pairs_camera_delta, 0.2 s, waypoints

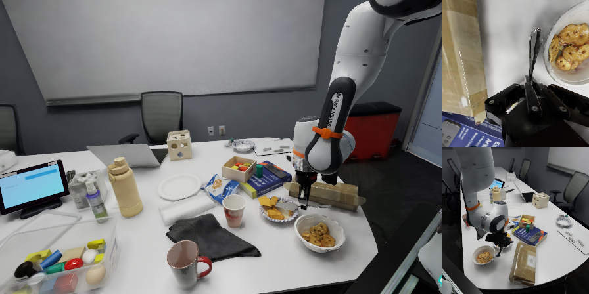R 319 225 821, 11 92 38, -49 38 -78, 7. Camera 630, -7 -90 -42

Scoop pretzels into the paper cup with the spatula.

position x=+4 y=-8 z=-5 rotation rx=+6.5 ry=-3.3 rz=+6.1 grip=-6
